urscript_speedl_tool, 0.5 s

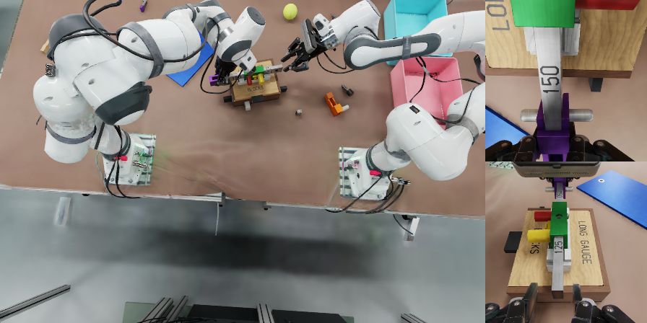R 183 897 616, -70 70 -11, -17 -1 99, 41. L -106 926 559, -41 91 -6, 21 3 -98, 27. Camera 1035, 0 98 22, 100 0 0

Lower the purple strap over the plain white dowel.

speedl(in_tool([0.000, 0.000, 0.000, 0.00, 0.00, 0.00]), a=5) # right
rq_move(135) # right
speedl(in_tool([0.000, 0.000, 0.003, -0.01, 0.00, 0.01]), a=5) # left
rq_move(132) # left
